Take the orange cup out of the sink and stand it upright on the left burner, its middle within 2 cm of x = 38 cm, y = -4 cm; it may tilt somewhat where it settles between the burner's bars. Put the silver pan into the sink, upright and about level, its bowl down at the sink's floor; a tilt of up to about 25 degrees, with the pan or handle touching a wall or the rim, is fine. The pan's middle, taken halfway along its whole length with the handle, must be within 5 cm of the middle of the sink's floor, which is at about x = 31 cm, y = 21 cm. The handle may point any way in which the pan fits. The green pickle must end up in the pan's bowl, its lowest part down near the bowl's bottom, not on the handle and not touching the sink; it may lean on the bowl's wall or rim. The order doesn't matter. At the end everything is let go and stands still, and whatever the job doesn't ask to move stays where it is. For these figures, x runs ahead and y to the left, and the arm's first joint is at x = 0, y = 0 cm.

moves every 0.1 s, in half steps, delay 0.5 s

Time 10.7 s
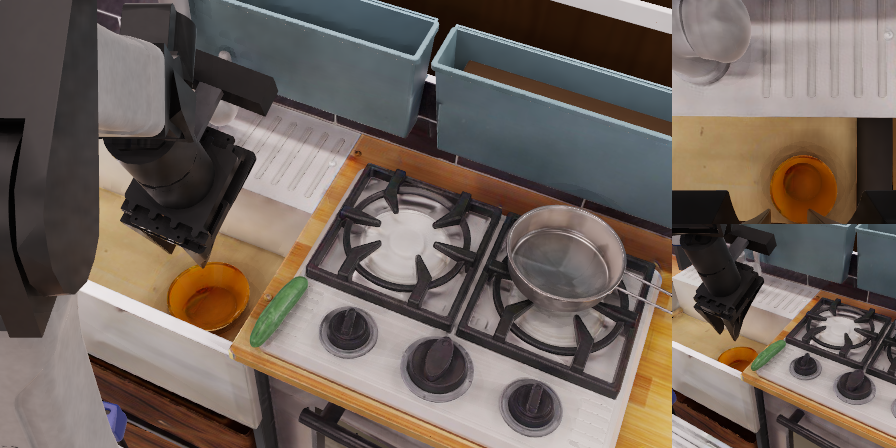C554 R465662358509594533591506458032

R487528491492500503500
R491524491492502503500
R491522489492502503500
R491522487492502503500
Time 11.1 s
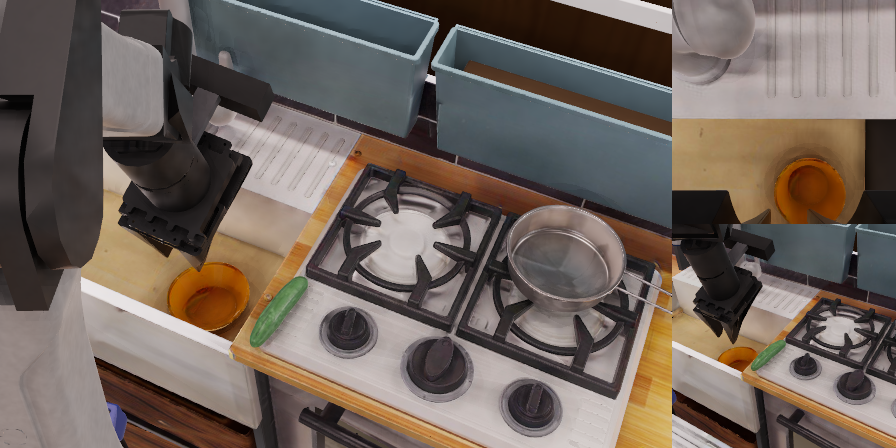C554 R464664359509594532590506458032

R491522487492500503500
R492520485492500503500
R493512489
R495506493
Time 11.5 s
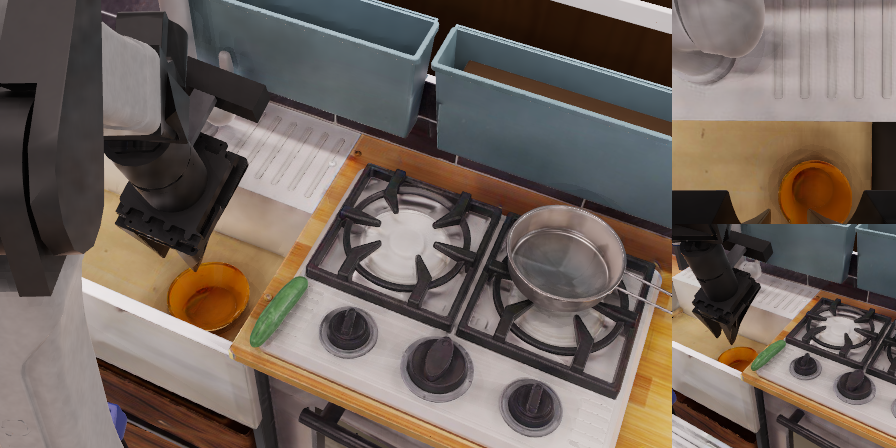C554 R463665360508594532590506458032

R496502496
R498502496
R500502496
R500502496
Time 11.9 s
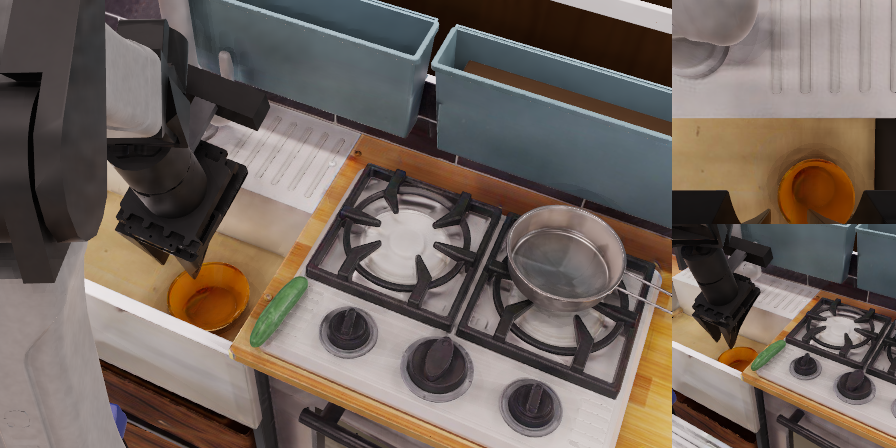C554 R462667359508595529590506457032

R500502496
R500502496
R500500496
R500500496
